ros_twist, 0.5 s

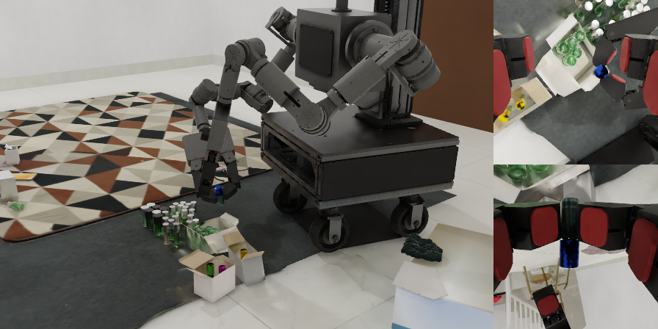R 426 10 182, 3 81 -59, -97 17 19, 2. L 496 63 287, 11 -33 -94, -43 -86 26, 106. Camera 941 1679 947, -32 -88 -34, -94 34 0

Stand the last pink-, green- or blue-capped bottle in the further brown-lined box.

right_twist: {linear: {x: 0.003, y: 0.024, z: 0.002}, angular: {x: 0.04, y: -0.24, z: 0.19}}
right_gripper: {position: 0.000}
left_twist: {linear: {x: -0.031, y: -0.001, z: 0.000}, angular: {x: 0.04, y: 0.18, z: 0.27}}
left_gripper: {position: 0.106}
